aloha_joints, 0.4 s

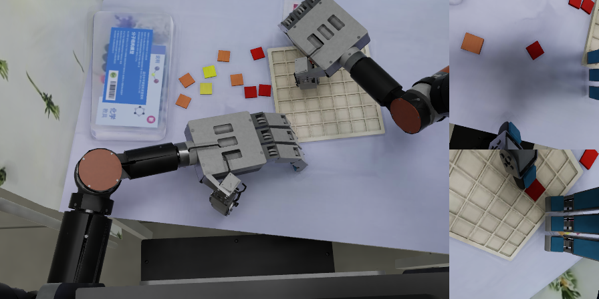R joints -17 92 106 59 -34 -57 -27, 537 -161 20, 5 -31 -95, -100 -2 -5, 29, tips -100 -65 136, -96 -107 133, -71 -123 129, -44 -138 126. L joints -83 -112 -76 94 -48 -66 -103, 270 -2 34, -12 15 -98, 70 -69 -20, 141, tips -105 37 147, -155 201 129, -125 218 128, -93 232 128. Camera 85 36 907, 28 -1 -96, -4 -100 0
[-1.442, -1.950, -1.322, 1.645, -0.844, -1.154, -1.790, 0.97, -0.105, 0.037, 0.147, -0.155, 0.201, 0.129, -0.125, 0.218, 0.128, -0.093, 0.232, 0.128, -0.292, 1.605, 1.846, 1.038, -0.586, -1.002, -0.478, 0.21, -0.100, -0.065, 0.136, -0.096, -0.107, 0.133, -0.071, -0.123, 0.129, -0.044, -0.138, 0.126]

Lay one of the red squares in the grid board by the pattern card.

[-1.442, -1.950, -1.322, 1.645, -0.844, -1.154, -1.790, 0.98, -0.105, 0.038, 0.147, -0.154, 0.201, 0.130, -0.125, 0.218, 0.128, -0.093, 0.231, 0.129, -0.318, 1.568, 1.868, 0.974, -0.732, -1.019, -0.417, 0.14, -0.099, -0.069, 0.134, -0.089, -0.096, 0.125, -0.064, -0.112, 0.122, -0.038, -0.127, 0.118]
